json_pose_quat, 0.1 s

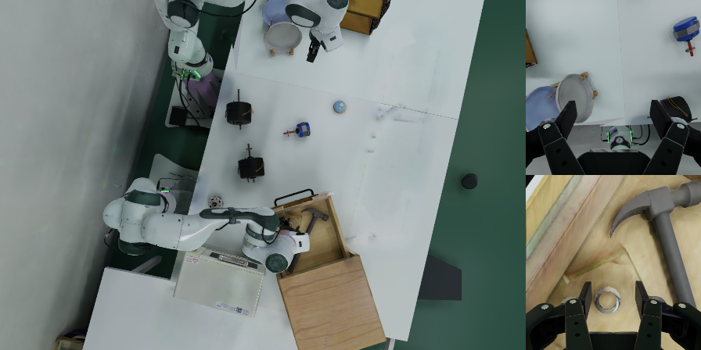R 656 -297 245, 17 30 -94, 89 -45 2, 49. L 554 395 366, -5 2 -100, -6 -100 -1, 87. Camera 503 -193 1554, -1 5 -100, 97 25 0
{"right": {"position": [0.656, -0.297, 0.245], "rotation": [0.086, -0.837, -0.517, -0.155], "gripper": 0.049}, "left": {"position": [0.554, 0.395, 0.366], "rotation": [0.008, -0.999, 0.031, 0.024], "gripper": 0.087}}

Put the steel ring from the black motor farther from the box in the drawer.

{"right": {"position": [0.674, -0.309, 0.295], "rotation": [0.118, -0.814, -0.543, -0.168], "gripper": 0.048}, "left": {"gripper": 0.088}}
